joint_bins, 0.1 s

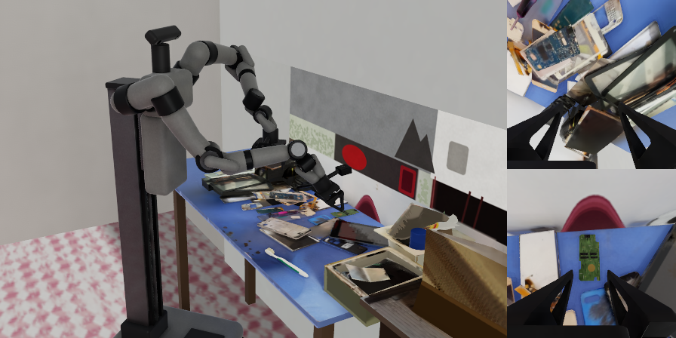R joints -17 -17 -25 -75 -23 61 -26, 573 113 38, 43 38 -82, 69 -73 2, 56. L joints -53 74 -74 -141 -8 58 -57, 303 200 120, 0 2 -100, -100 -4 -1, 89. Camera 948 -1636 814, -34 88 -34, 93 36 0

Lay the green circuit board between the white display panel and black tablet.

129 136 123 108 131 142 125 158 128 128 128 128 128 128 128 253
